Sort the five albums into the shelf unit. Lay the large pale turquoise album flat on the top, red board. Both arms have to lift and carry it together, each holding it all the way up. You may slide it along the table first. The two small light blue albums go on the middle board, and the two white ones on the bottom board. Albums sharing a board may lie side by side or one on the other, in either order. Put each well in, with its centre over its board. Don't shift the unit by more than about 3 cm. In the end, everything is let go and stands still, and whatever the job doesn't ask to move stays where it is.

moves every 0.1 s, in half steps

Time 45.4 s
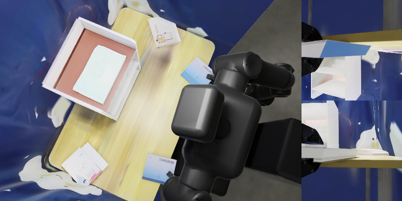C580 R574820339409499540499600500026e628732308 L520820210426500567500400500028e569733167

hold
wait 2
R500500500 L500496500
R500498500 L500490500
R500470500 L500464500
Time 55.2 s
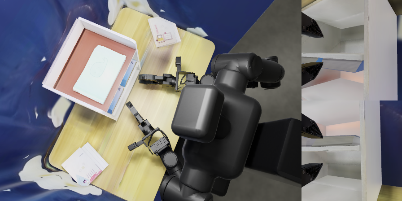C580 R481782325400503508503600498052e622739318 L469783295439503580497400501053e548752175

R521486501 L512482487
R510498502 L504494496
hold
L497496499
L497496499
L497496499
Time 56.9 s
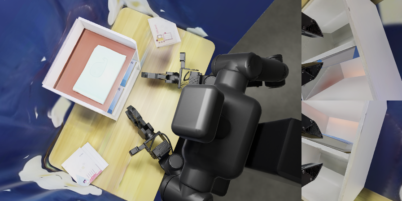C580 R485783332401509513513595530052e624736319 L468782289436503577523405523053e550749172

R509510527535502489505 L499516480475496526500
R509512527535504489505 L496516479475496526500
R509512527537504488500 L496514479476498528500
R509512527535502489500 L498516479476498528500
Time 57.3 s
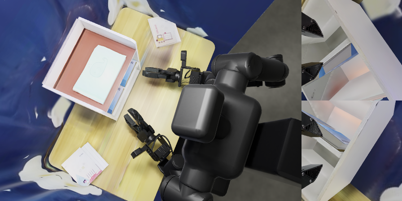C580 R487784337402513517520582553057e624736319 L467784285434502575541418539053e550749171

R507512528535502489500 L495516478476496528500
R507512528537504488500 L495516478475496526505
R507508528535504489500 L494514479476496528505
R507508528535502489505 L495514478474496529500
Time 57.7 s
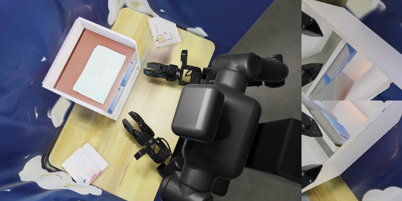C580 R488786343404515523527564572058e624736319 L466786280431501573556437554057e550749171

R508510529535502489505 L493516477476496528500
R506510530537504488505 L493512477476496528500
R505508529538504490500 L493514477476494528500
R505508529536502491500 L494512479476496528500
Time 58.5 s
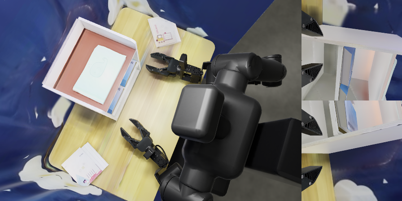C580 R492789355407515535537514592064e623737321 L464789272428496570570487571058e550749172

R513514552538502490505 L491514478474494529500
R516518563518504482510 L491510478478494527500
R520522571495508473508 L491512478478496527500
R513504543494506483505 L492508484486498516500
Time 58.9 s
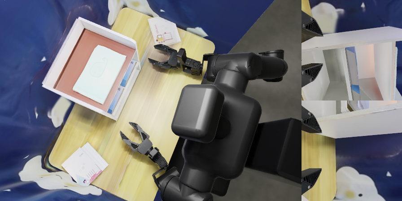C580 R495793367411524539541501591073e624735326 L463791268428493569568512573058e549750172

R514506540495506485509 L493508486488498515505
R519520555489508479508 L495506485483498520505
R517512561490506480506 L492508484484496517500
R517510561491504482509 L492508484486496516500
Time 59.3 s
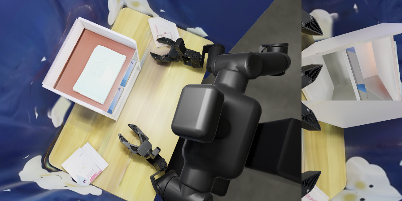C580 R499797377417539541545503589082e625731332 L462792265428491568564528572062e548750172

R520516566489506479507 L495512485485496519500
R519516569491506478506e495490530 L493510486483496520500
R517512570492506479509e490494530 L490508485483498520500
R519512573490508480508 L491506482485498519500
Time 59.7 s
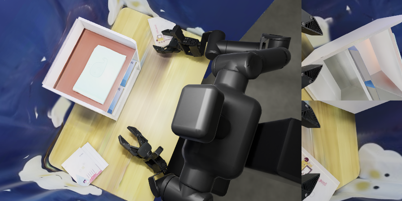C580 R504801389427556540550503587091e624729339 L462793262428488568558545568062e547750172

R517510574492508479506 L491508482485496519500
R518512576492508479509 L489508483483496520500
R518512576492506479507 L485508483482496518500
R518512576492506479505 L482506482482496518500
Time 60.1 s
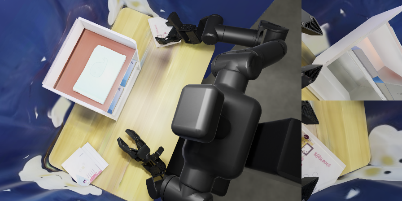C580 R508805403438569538554502584100e620727348 L460794259428486568549560563062e546750171

R517512574493508481507 L478506478480496523500
R516512572493508481505 L471508474479496529500
R507506546496504488500 L462512470482496509506
R499496521 L458512470488494486506
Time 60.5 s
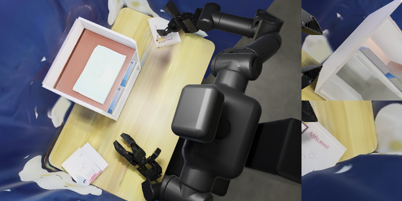C580 R511807414447576537557500582106e614725356 L454796254428488568541572555065e544749169

Re497510495 L460506469495492471508
Re499510494 L460508469496490466505
L452506466498490465506
L447506466498490465505
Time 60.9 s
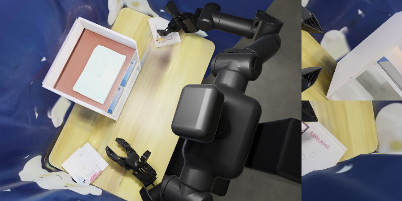C580 R511807413447577537557500582106e614726356 L445799248423509563554562557072e548746165

L443506466498492465506
L441504467497492463505
L437504465497490463506
L438500466498490465500
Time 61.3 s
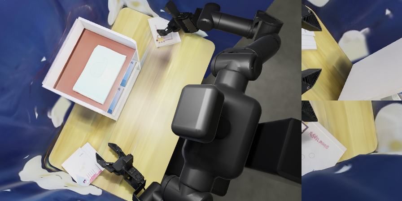C580 R511807414447577537557500582106e614726356 L433802240425532558566546560078e546744163

L435500465498492465506
L432498467499492467500
L430498468499490467506
L430498468499490467500
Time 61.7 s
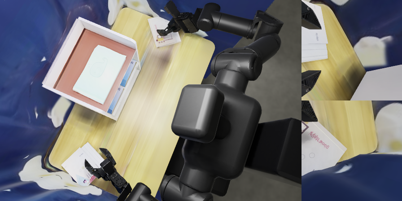C580 R511807414447577537557500582106e614726355 L421804233433552553572528564084e537746162

L430494468499492467506
L433496469498492470505
L453492481497494481500
L461496486499496485505
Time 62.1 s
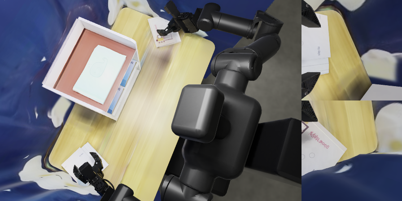C580 R511807414447577537557500582106e614726355 L411804228442565549573515567089e523748163

L468504485501496479500
L464502482500496482500
L470500489500496487500e455502514
L481502494500498491500e473504514
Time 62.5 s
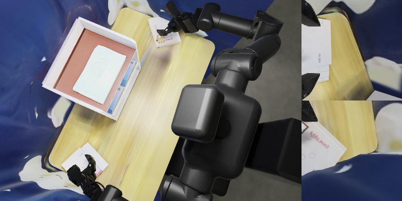C580 R511807414447577537557500582106e614726355 L405805225449571547573507569092e514748164

L487502496501498493500
L488504495500498491500
L489502496498498492500
L489500496499498494500
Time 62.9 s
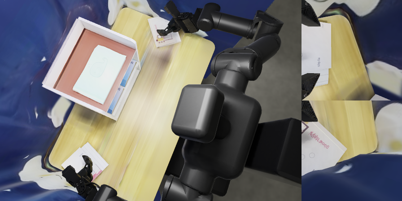C580 R511807414447577537557500582106e614726355 L403805223451574546572504570092e509748165

L490502498501500493500
L491504496501500493500
L491502496499498494500
L495502498
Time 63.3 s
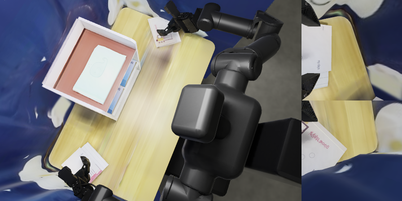C580 R511807414447577537557500582106e614726355 L401805222454576545571501570092e506747166

L499500503
L501502502
L504504503
L504504503
L504502503
L501502502
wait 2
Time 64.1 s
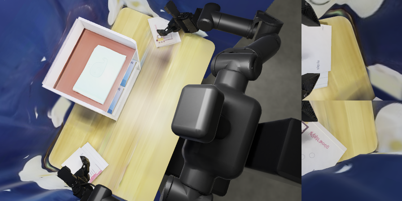C580 R511807414447577537557500582106e613726356 L401805222454577545571501570092e504747167

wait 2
R488506508496500497500 L491506509498500496500
R477512516495500494500 L481512521495500494500
R457516531494500488500 L464516536491500491500
R445522537490500485500 L454520546487500488500
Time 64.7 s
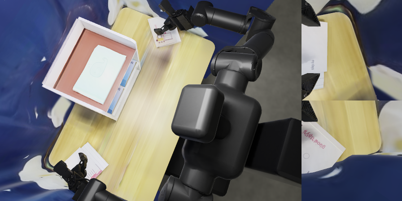C580 R506811417453582533557500582106e605727362 L397809227460581542571499570092e496746172

R446512536493498490500 L456514542488502490500
R446516536492498488500 L456516542488502490500
R447528533490500485500 L455526543486500489500
R453514531493500490500 L465518538489500492500
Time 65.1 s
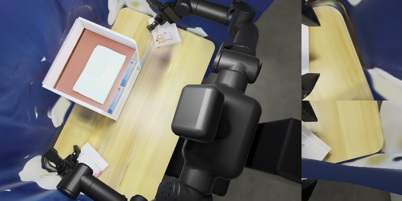C580 R497816423461588527557500582106e588729370 L389814236466588535571500570092e482744183

R469520518 L480524522
R488540511 L488540504
R496554502 L496554502
R497554499 L496554502
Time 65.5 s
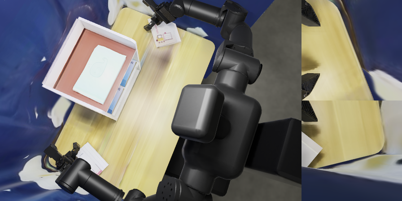C580 R494823425461588526556500583106e582731370 L387822238467588534572500570092e480744188

R516532483500502500500 L516532483500496500500
R535512462 L535510462500490500500
R546506454500504500500 L542502450500488500500
R553508453e557510471 L547504451500488500500
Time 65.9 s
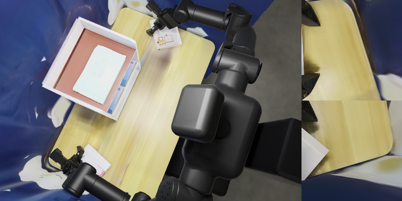C580 R499825419461588528558500581106e588732367 L393824232465588532567500574092e487747184

R553508444499504498500 L551504450498486501500
R556510438498506496500 L556504447499486498500
R542510454 L540504464499490498500
R541510452497504499500 L540504464500488500500
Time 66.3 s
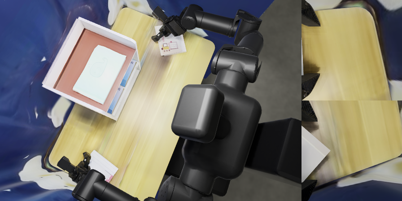C580 R506825410462588529561500579107e598734361 L401824223462588529561500580093e497751178

R546506445 L549502460500486500500
R546510441497504499500 L553506458499486498500
R547510443498506496500 L556506460499486498500
R547508438497506499500 L561502460500484500500
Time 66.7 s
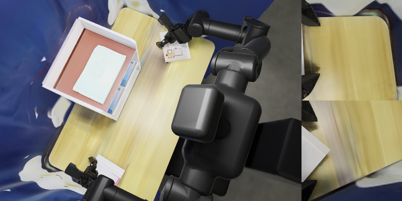C580 R514825400463588531564500577107e607734354 L411824216459588525553500585093e509754176

R546508436497504499500 L562504458500484500500
R549508437498506496500 L564504459499482498500
R547508434496506497500 L567502459499482498500
R543508434 L565504465500484500500
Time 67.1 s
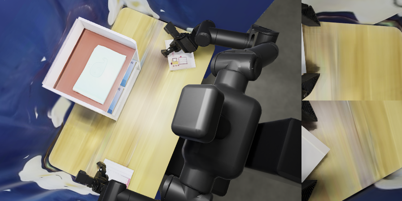C580 R521825388464588532566500575107e615734346 L423824209457588520542500591093e523756177

R544508435499504498500 L567504464499484498500
R544506433499506498500e538496443 L571504464499482498500
R542508432497506499500 L568502466499482498500
R541506435497506499500 L569502467499482498500e576488500
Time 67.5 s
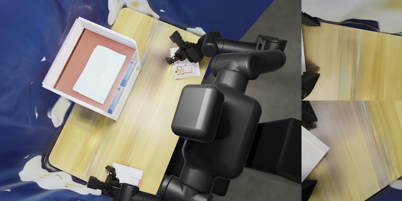C580 R529825377465588533569500572107e622732336 L436824203455588515531499595093e538756179

R540506433 L571502468498482501500e578482499
R537506432497504499500 L570502469498484501500
R537508432496506497500 L575504476499484498500
R538508429496506497500 L574502478499482498500
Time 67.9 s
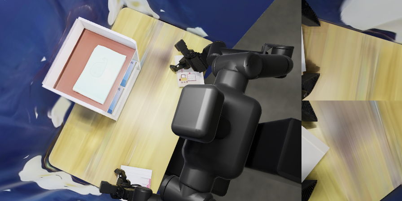C580 R535825366467588535572499570107e628730327 L449824199453588510520500598093e553752181

R532506439 L566502480499486498500e565470501
R529506443497504499500 L567502482499486498500e563462493
R528506445 L571500477497484499500
R522506455 L557504485499488498500
